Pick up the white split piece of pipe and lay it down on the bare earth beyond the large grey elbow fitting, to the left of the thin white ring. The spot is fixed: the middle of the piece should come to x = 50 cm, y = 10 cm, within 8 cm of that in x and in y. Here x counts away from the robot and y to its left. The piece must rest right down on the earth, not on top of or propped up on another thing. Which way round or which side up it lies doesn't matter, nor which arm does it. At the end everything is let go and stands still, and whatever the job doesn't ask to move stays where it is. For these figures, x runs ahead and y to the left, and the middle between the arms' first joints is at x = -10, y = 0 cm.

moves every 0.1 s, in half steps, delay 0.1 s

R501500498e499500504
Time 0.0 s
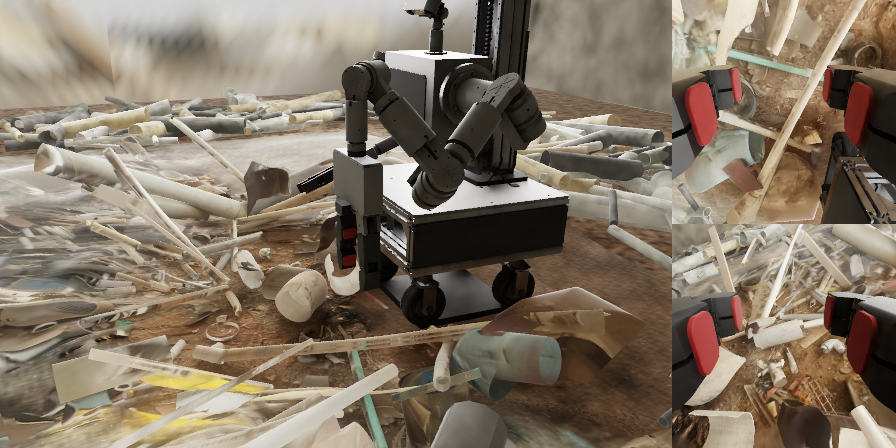C520 R469660790413539469480528594106e613567823 L511648574501600502467498595106e555584558

R508510496503494497500e497498514 L505502498
R513516492506486496500e492496529 L505502498
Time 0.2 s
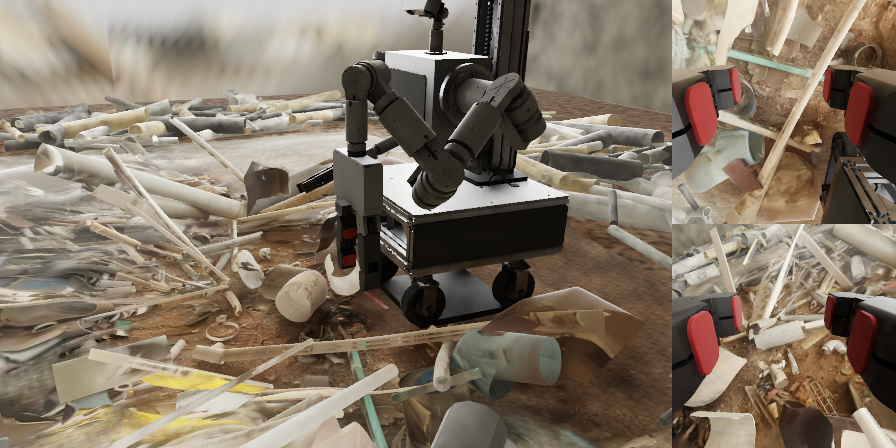C520 R468659788414539468478529593106e612567824 L511648574501600502467498595106e555584558

R520520486508480495500e486492544
R525524484511476493500e481488559
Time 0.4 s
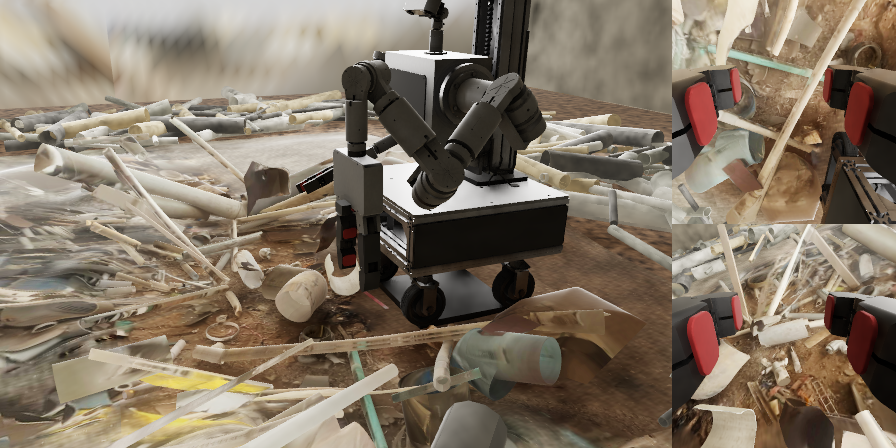C520 R470660786417541462472527592106e611566829 L511648574501600502467498595106e555584558

R530528481513470492500e472484571
R537532479515466488500e463480578
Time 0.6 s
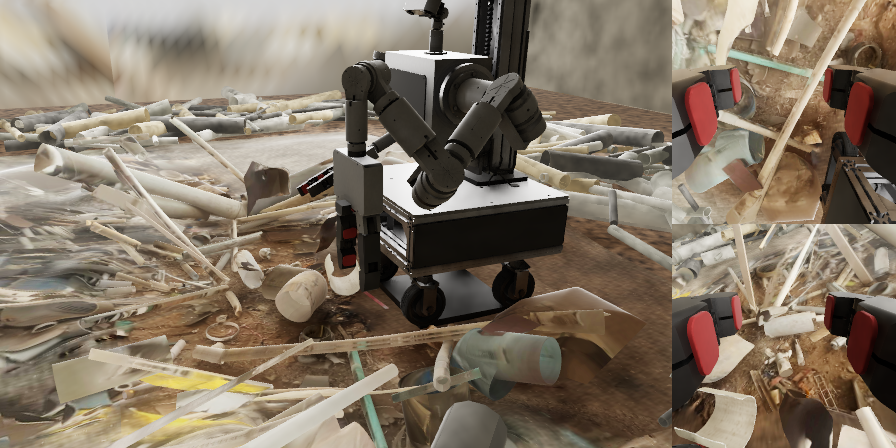C520 R473663784422545456462524590106e608565836 L511648574501600502467498595106e555584558

R544536484519462488500e454476586
R548542490521460489500e441472592
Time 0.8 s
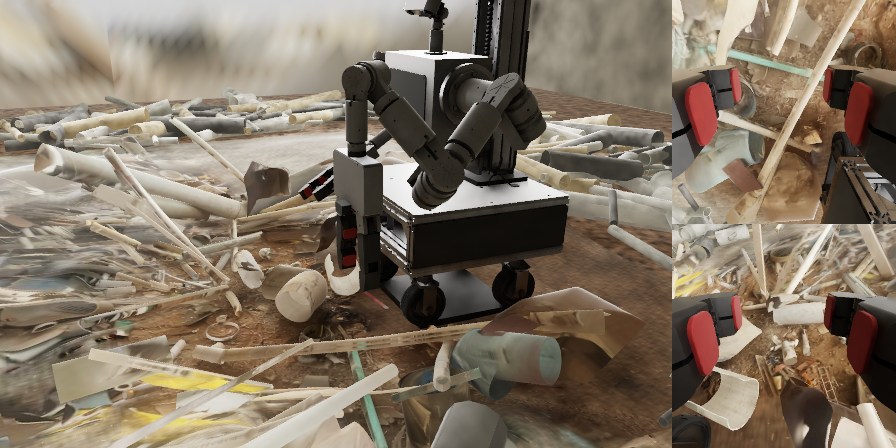C520 R477666781431551448451520585106e603562846 L511648574501600502467498595106e555584558

R551544495523458489500e428470593
R551544501525456490500e416468591
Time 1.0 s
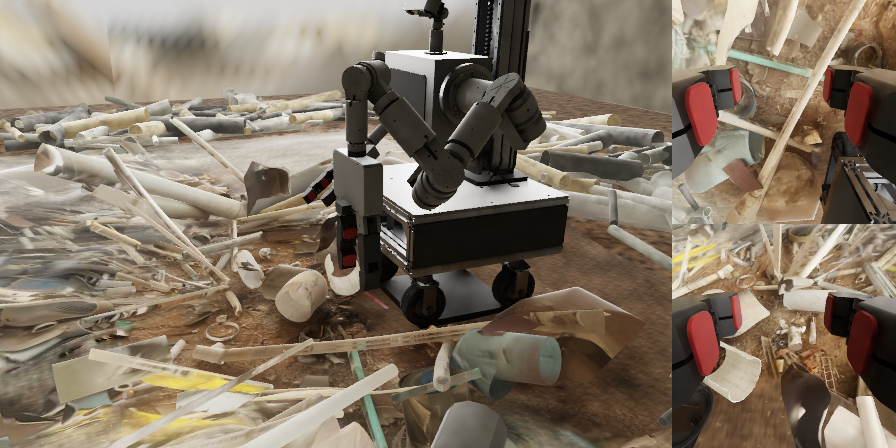C520 R483670779442558442439516577106e595559856 L511648574501600502467498595106e555584558

R548544509527454491500e405466587
R543544516529454491500e392464580
